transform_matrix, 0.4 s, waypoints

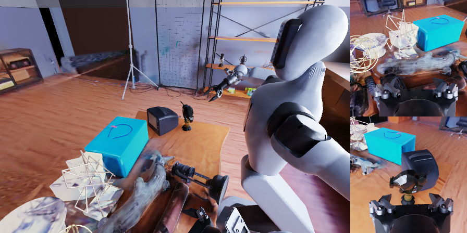R 342 -424 249, 68 43 -60, 57 -82 7, 90. L 294 451 252, 75 -29 -59, -37 -93 0, 90. Camera 218 680 754, 26 -81 -52, -95 -31 1
right matrix: 0.462 0.571 0.678 0.342 0.387 -0.818 0.426 -0.424 0.798 0.066 -0.599 0.249; gripper: 0.090
left matrix: 0.553 -0.367 0.748 0.294 -0.219 -0.930 -0.295 0.451 0.804 -0.001 -0.595 0.252; gripper: 0.090

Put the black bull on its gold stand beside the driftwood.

right matrix: 0.276 0.864 0.421 0.423 0.668 -0.487 0.563 -0.387 0.691 0.126 -0.711 0.234
